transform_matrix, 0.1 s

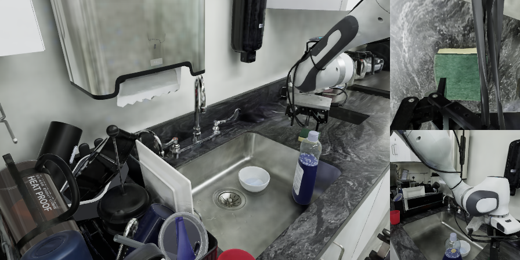R 575 -390 192, 4 -12 -99, 95 31 0, 88. Camera 167 522 668, 67 -57 -47, -66 -75 -2
matrix: -0.304 0.952 0.036 0.575 0.944 0.306 -0.121 -0.390 -0.126 -0.003 -0.992 0.192; gripper: 0.088

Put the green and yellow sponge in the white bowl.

matrix: -0.303 0.952 0.043 0.566 0.940 0.306 -0.151 -0.399 -0.157 -0.006 -0.988 0.194
